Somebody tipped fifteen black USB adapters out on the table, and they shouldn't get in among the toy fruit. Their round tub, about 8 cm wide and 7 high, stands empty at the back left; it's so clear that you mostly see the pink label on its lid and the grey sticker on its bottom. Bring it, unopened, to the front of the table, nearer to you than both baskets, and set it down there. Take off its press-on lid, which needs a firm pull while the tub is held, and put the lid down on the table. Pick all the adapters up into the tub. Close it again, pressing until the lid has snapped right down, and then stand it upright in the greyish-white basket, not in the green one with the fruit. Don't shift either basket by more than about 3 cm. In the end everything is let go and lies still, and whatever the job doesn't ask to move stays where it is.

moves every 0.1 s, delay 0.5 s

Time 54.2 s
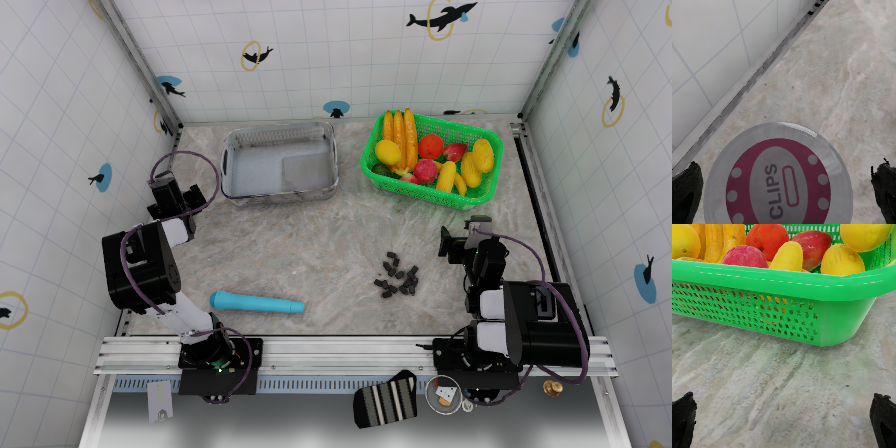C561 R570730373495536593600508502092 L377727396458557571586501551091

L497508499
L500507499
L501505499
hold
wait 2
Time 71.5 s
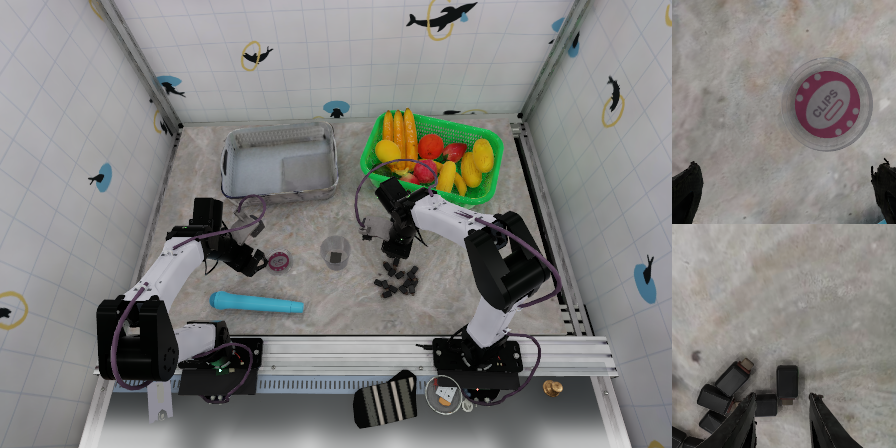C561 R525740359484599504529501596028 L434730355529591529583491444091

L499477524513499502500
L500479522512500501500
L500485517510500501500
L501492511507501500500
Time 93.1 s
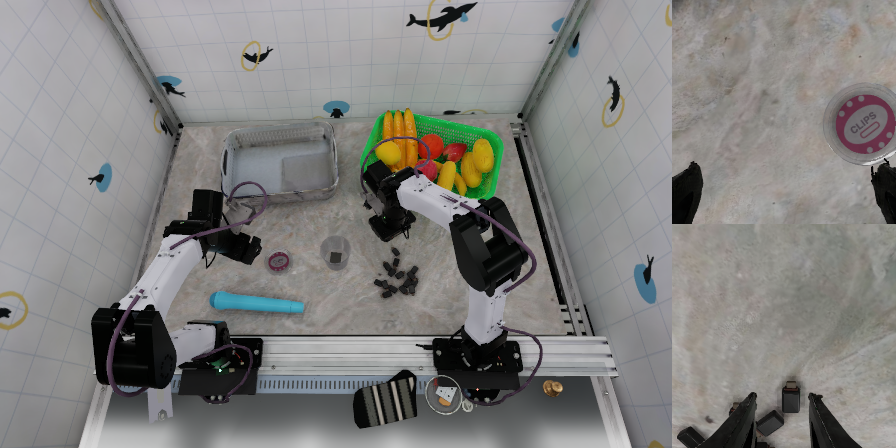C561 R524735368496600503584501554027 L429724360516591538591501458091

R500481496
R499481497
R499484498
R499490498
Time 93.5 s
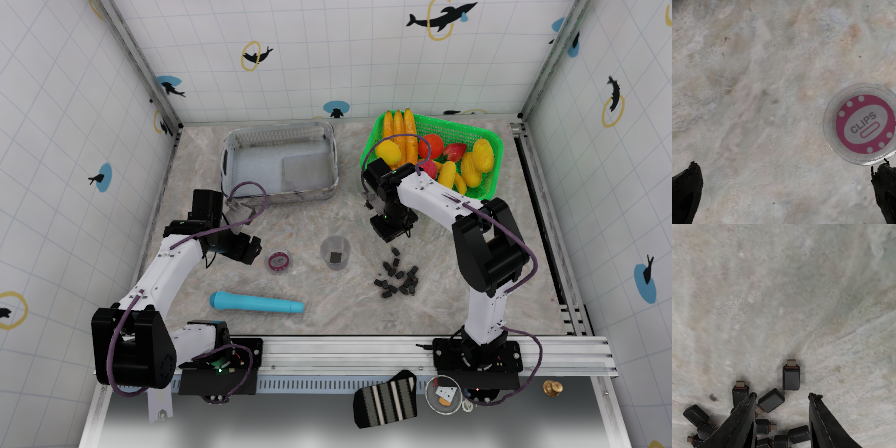C561 R525733366498600500584501554027 L429724360516591538591501458091

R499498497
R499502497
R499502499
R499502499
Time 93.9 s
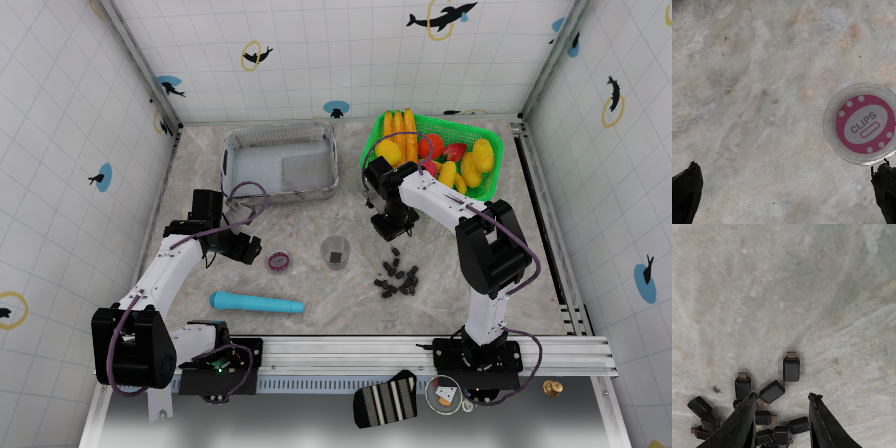C561 R525730366498600501584501554027 L429724360516591538591501458091

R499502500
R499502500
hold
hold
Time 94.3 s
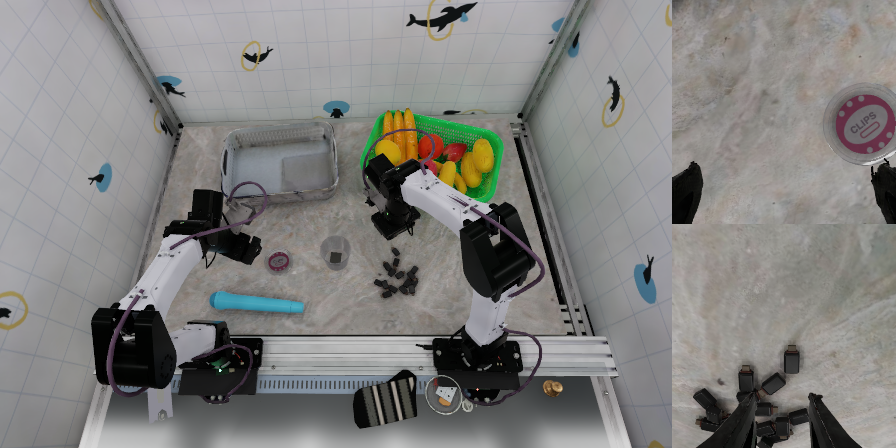C561 R525728366497600502584501554027 L429724360516591538591501458091

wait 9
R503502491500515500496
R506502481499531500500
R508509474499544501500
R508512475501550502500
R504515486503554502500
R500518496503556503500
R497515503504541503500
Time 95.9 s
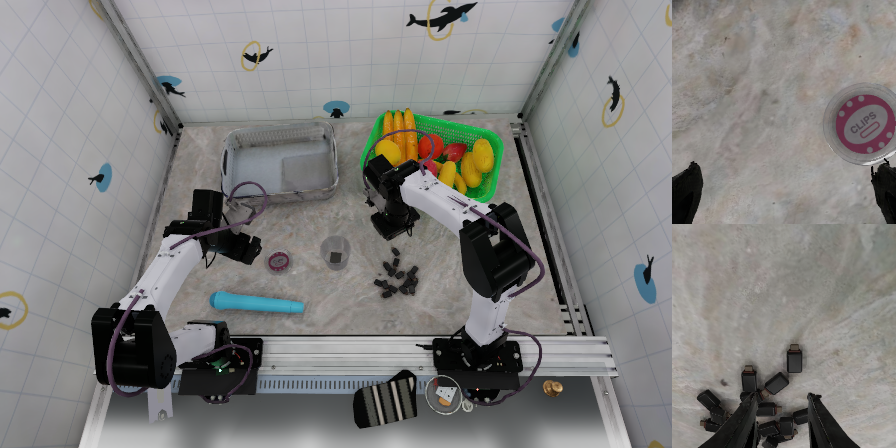C561 R525729364498600501588501548025 L429724360516591538591501458091

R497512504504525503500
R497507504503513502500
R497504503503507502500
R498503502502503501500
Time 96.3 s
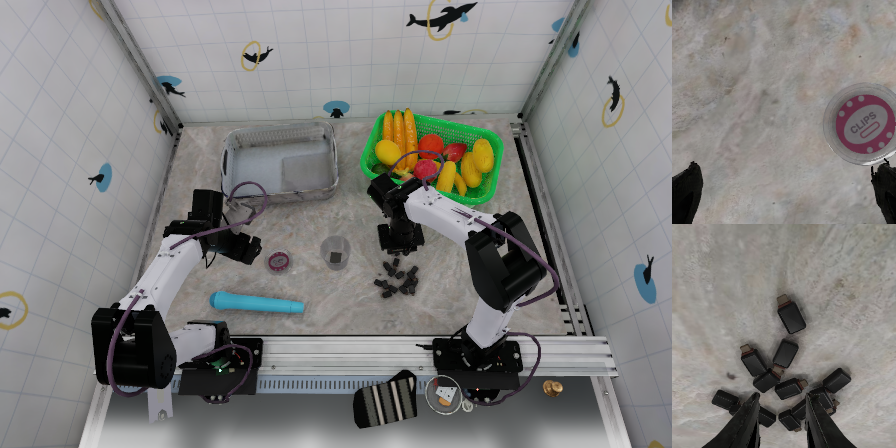C561 R529734355500600497600500504024 L429724360516591538591501458091

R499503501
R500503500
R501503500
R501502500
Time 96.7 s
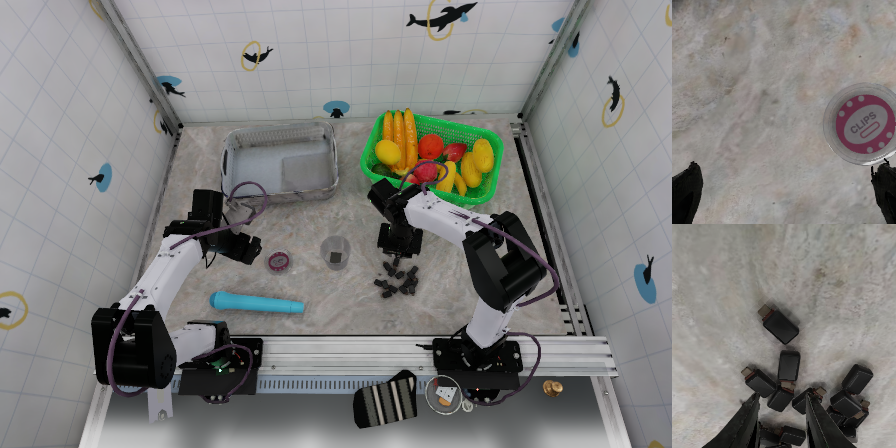C561 R528737356499600500597501477024 L429724360516591538591501458091

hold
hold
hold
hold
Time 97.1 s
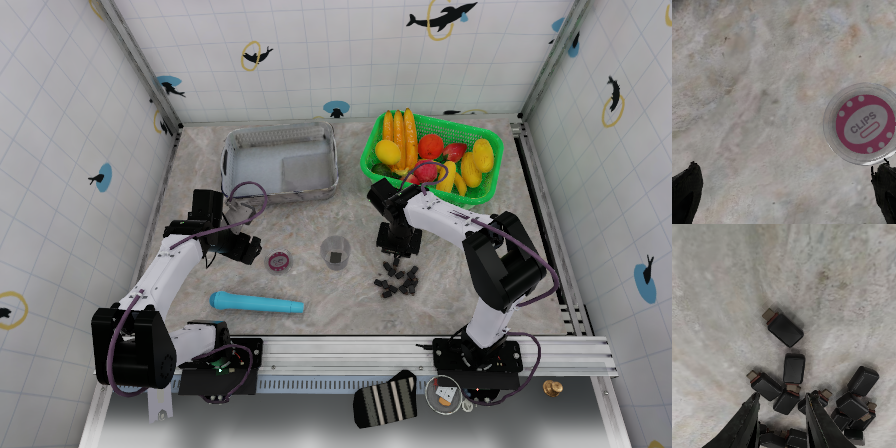C561 R528737356498600501597502476024 L429724360516591538591501458091

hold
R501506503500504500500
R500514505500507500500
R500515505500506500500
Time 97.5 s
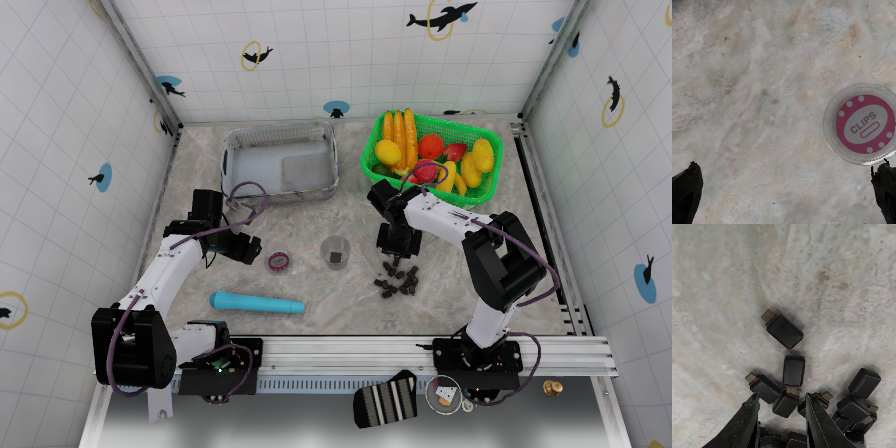C561 R528738356498600501597502476024 L429724360516591538591501458091

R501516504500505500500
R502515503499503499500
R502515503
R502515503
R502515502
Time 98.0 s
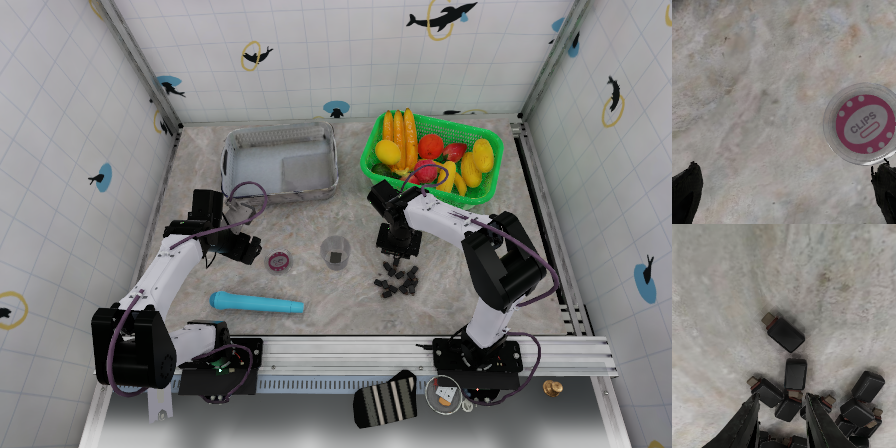C561 R527739357497600502596503473024 L429724360516591538591501458091

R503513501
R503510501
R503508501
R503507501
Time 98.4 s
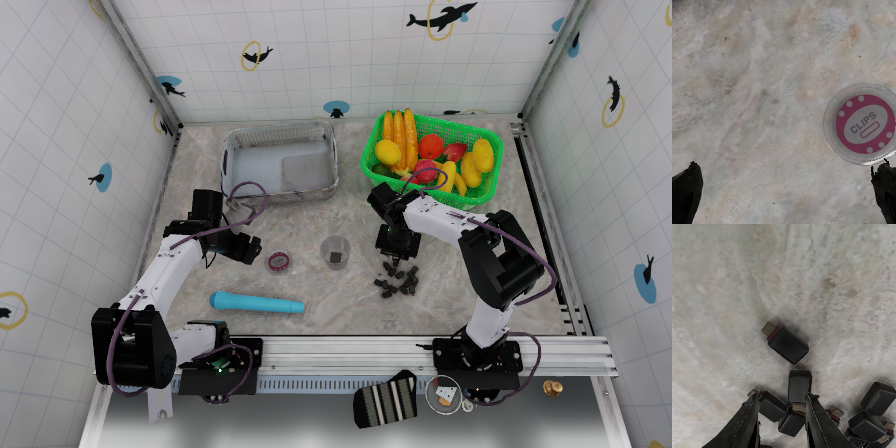C561 R527742357497600503596504471024 L429724360516591538591501458091

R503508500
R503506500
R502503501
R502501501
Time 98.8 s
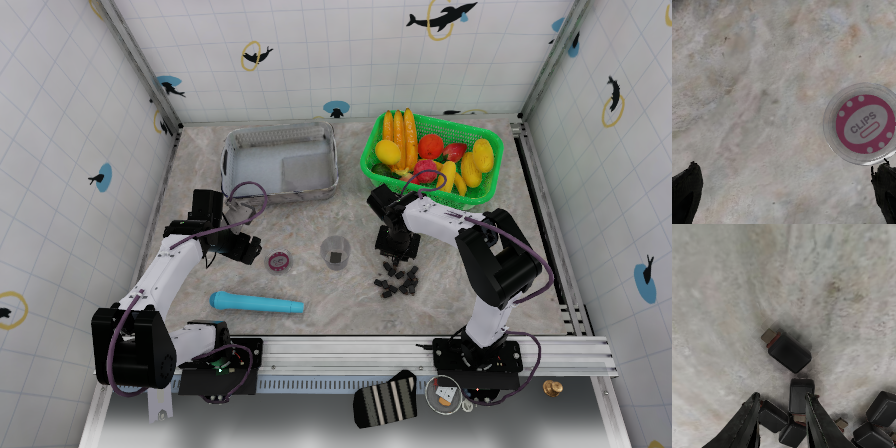C561 R527743358497600503596504471024 L429724360516591538591501458091

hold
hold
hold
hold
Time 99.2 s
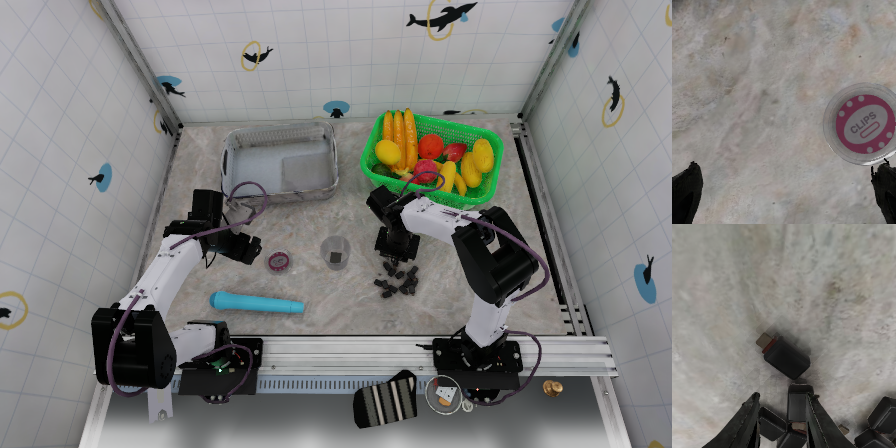C561 R527745357498600501596502471024 L429724360516591538591501458091

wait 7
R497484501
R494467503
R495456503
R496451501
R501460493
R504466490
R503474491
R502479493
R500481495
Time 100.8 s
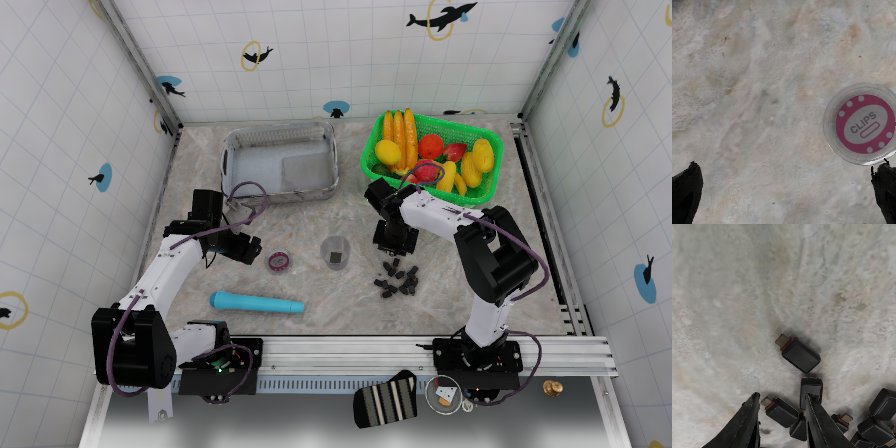C561 R526739360497600502595503470024 L429724360516591538591501458091

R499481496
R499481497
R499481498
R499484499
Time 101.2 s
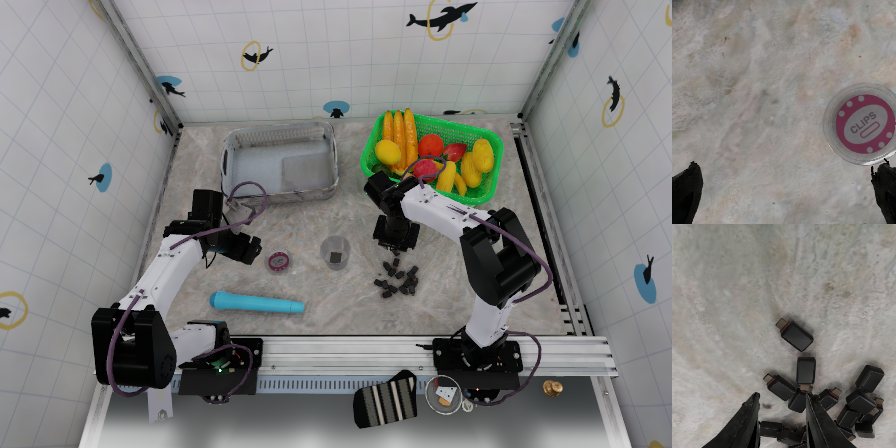C561 R526734359499600500595501470024 L429724360516591538591501458091

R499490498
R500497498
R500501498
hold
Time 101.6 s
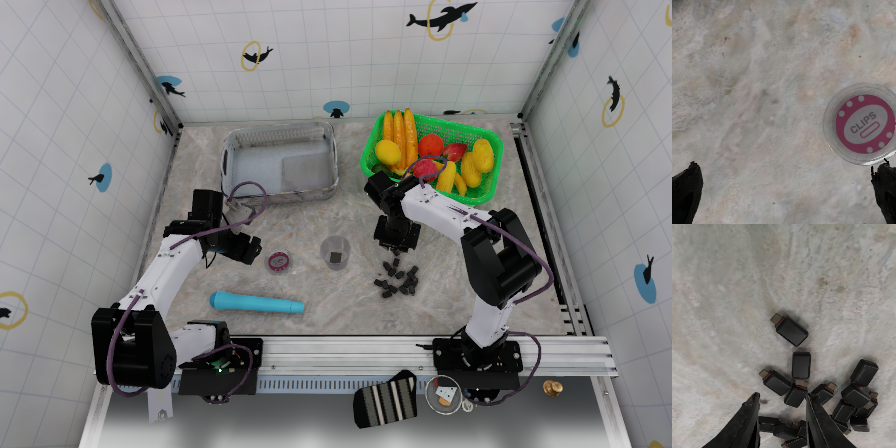C561 R527733359499600500595501470024 L429724360516591538591501458091

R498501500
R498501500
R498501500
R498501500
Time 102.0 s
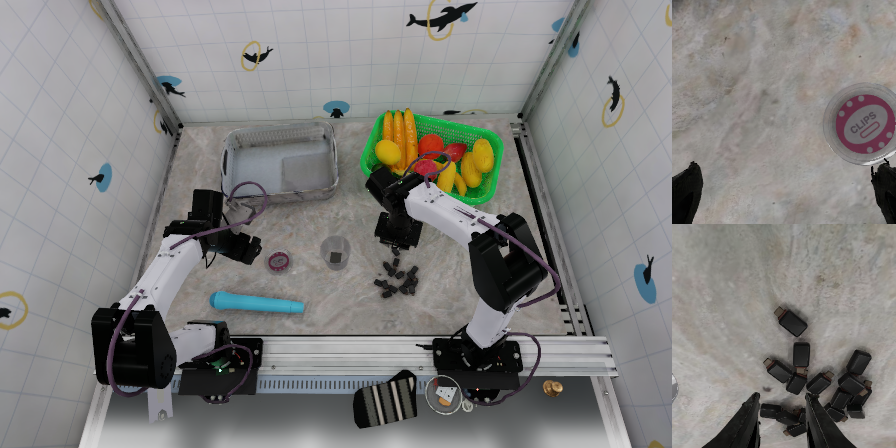C561 R527729358498600501595502470024 L429724360516591538591501458091

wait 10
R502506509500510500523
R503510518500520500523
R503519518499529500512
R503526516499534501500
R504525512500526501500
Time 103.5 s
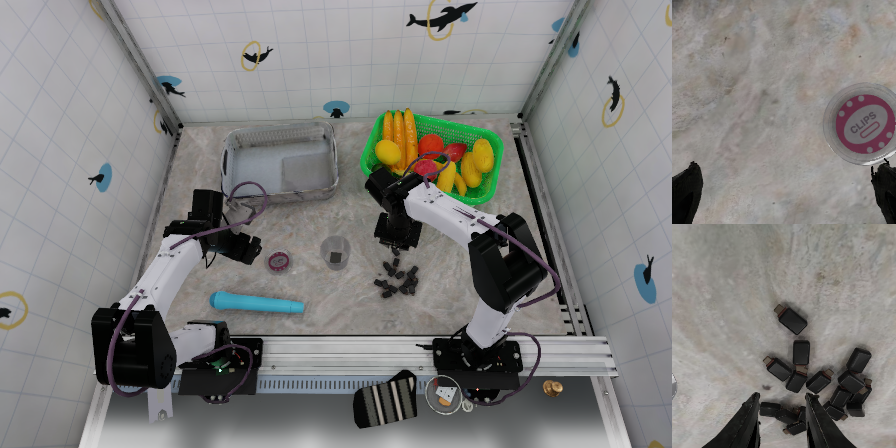C561 R526729358498600501595502470024 L429724360516591538591501458091

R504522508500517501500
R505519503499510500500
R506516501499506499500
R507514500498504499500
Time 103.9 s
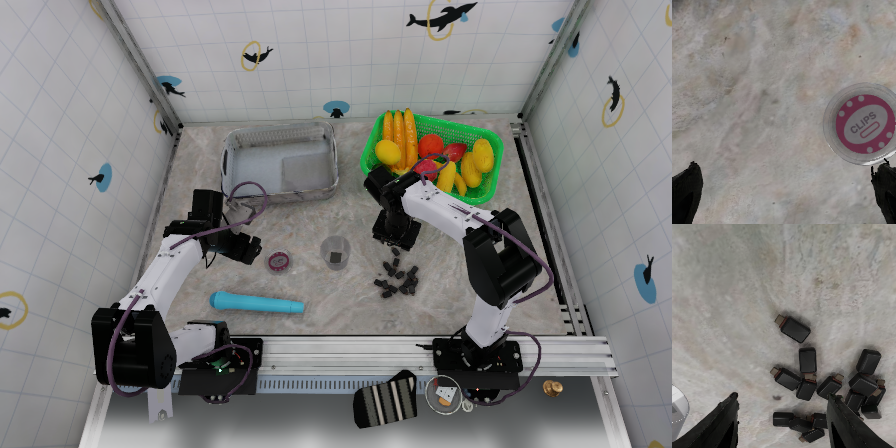C561 R526732361499600500587501451046 L429724360516591538591501458091

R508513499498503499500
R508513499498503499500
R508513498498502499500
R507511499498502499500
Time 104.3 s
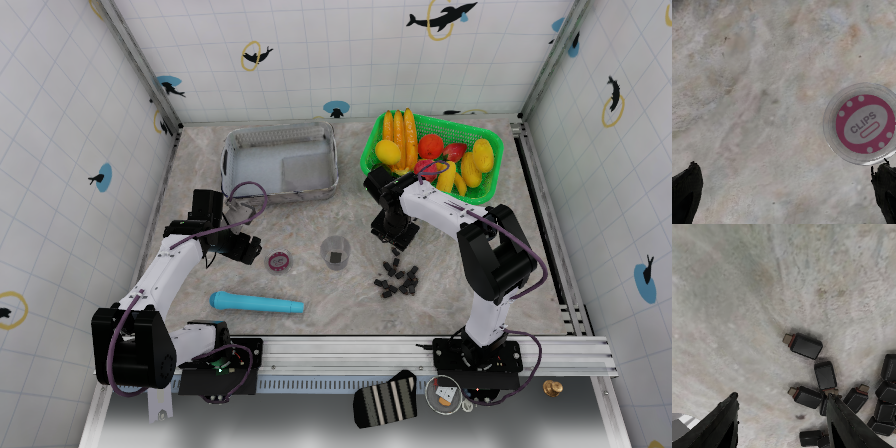C561 R525735363497600502581503441046 L429724360516591538591501458091

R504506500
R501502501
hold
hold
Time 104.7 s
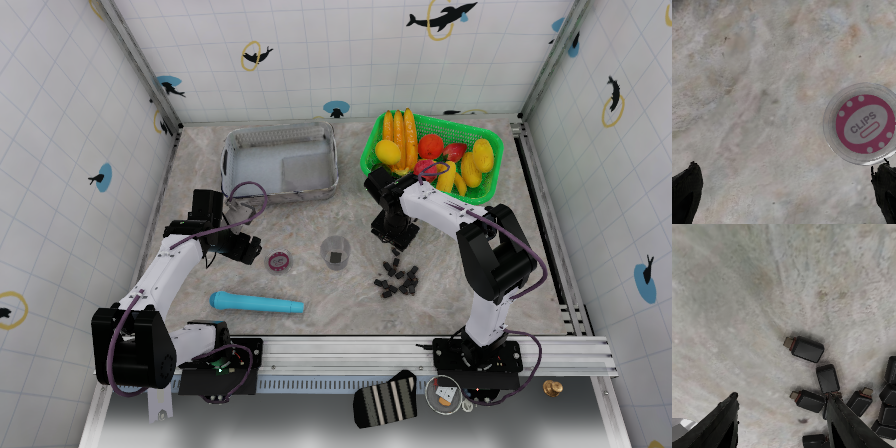C561 R526736363498600502580503440046 L429724360516591538591501458091

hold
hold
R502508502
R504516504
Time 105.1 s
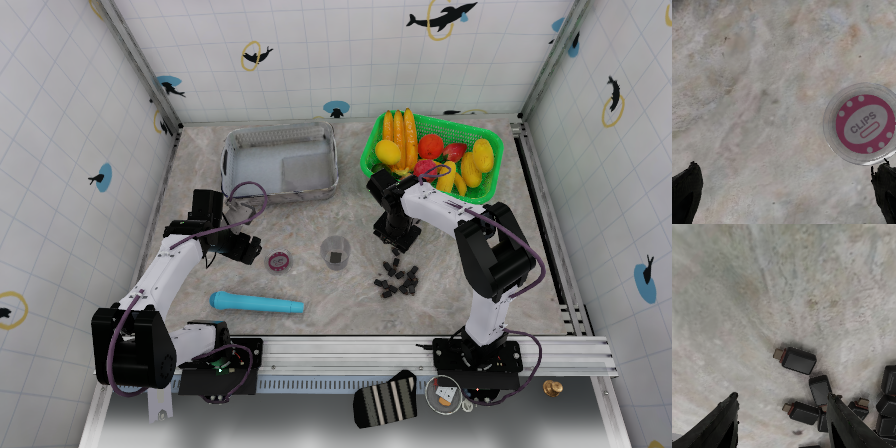C561 R527738364498600501579502439046 L429724360516591538591501458091

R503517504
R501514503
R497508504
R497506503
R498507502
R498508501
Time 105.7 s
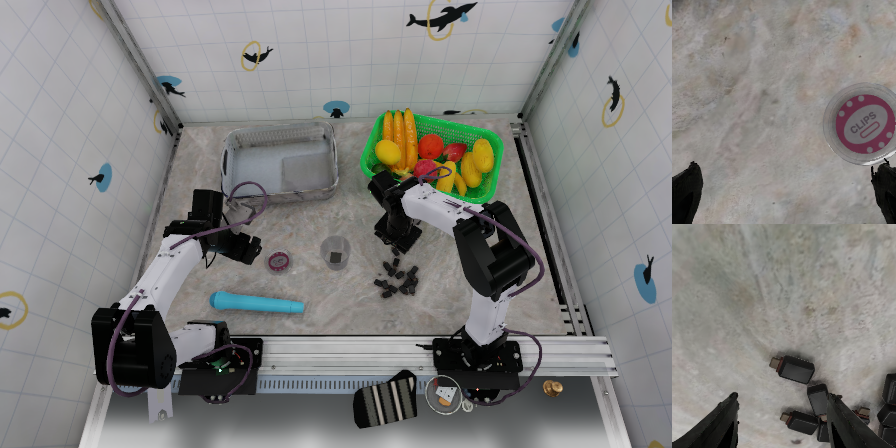C561 R529742364499600500578501437046 L429724360516591538591501458091

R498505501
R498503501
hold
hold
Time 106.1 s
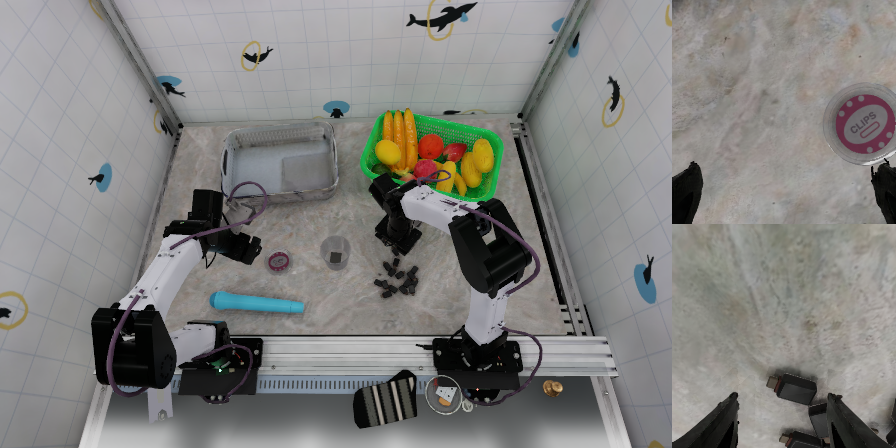C561 R528744364498600501578502437046 L429724360516591538591501458091

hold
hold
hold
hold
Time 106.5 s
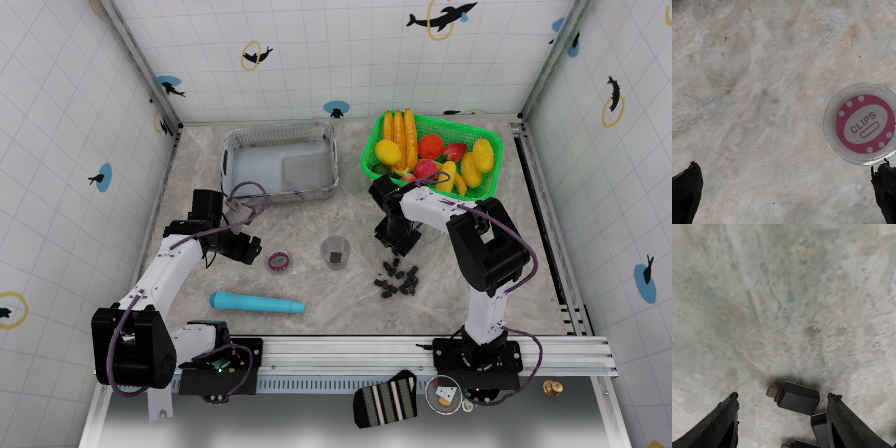C561 R528745365498600501578502437046 L429724360516591538591501458091

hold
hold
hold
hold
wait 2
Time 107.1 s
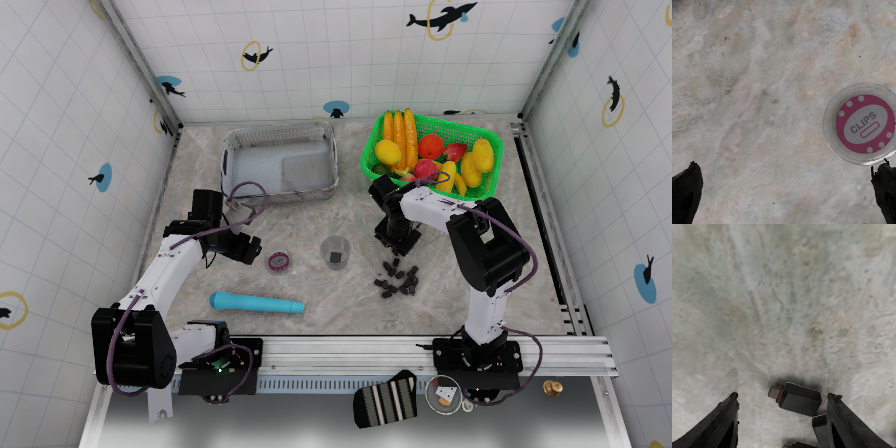C561 R528745365498600501578502438046 L429724360516591538591501458091

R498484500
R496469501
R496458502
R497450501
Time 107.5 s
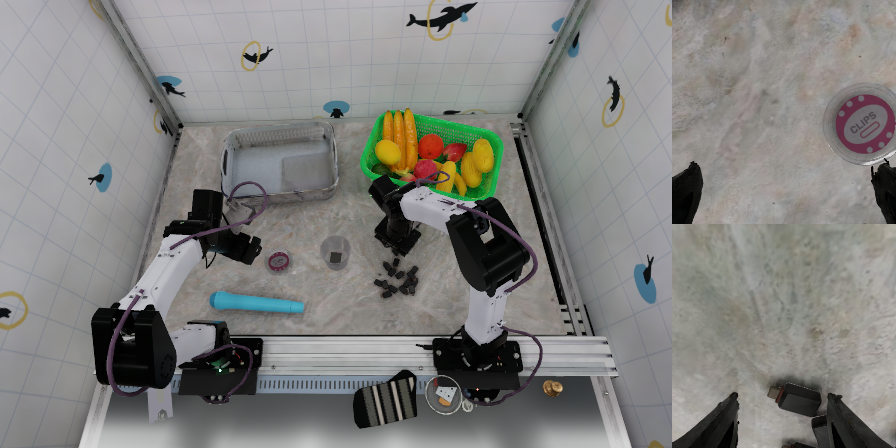C561 R528745365498600501579502438046 L429724360516591538591501458091

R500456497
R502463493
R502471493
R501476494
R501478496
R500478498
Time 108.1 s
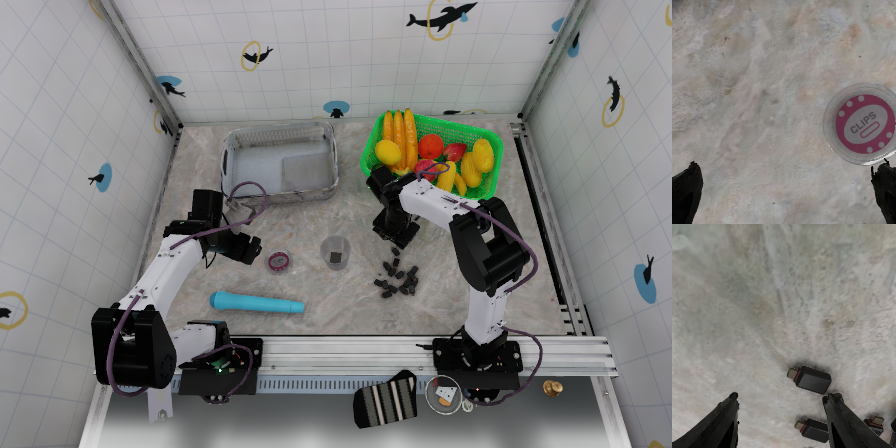C561 R527739367498600502579502438046 L429724360516591538591501458091

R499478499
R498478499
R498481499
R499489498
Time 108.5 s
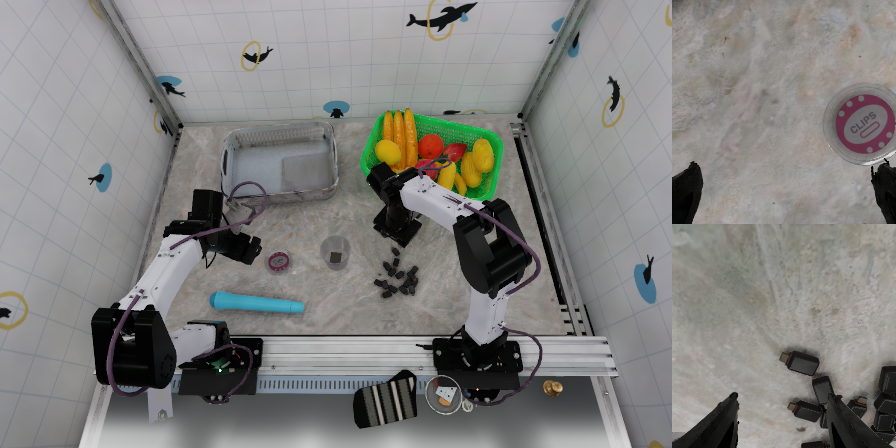C561 R528736366499600499579500438046 L429724360516591538591501458091

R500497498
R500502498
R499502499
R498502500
